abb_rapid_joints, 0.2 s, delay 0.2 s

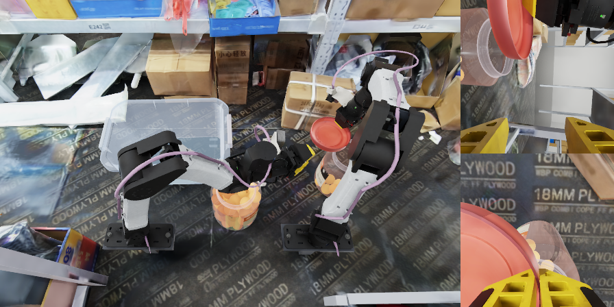R joints -20 105 87 -67 -8 -59, 347 -373 284, 13 11 -99, 63 -78 0, 1. L joints -69 108 54 44 0 -89, 187 -227 330, 35 -92 -18, 5 -17 98, 43. Camera -197 -12 1011, 50 1 -86, 1 -100 0
T_ROB_R: MoveAbsJ [-20.3,105.4,87.1,-66.9,-8.5,-58.8], vmax, fine, tool0;
T_ROB_R: g_MoveTo 1.5;
T_ROB_L: MoveAbsJ [-69.3,108.1,54.1,43.9,-0.2,-89.2], vmax, fine, tool0;
T_ROB_L: g_MoveTo 42.7;

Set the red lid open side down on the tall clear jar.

T_ROB_R: MoveAbsJ [-29.1,103.0,87.5,-69.5,-8.6,-63.4], vmax, fine, tool0;
T_ROB_R: g_MoveTo 0.0;
T_ROB_L: MoveAbsJ [-73.2,122.3,63.6,57.3,-9.6,-90.2], vmax, fine, tool0;
T_ROB_L: g_MoveTo 42.6;
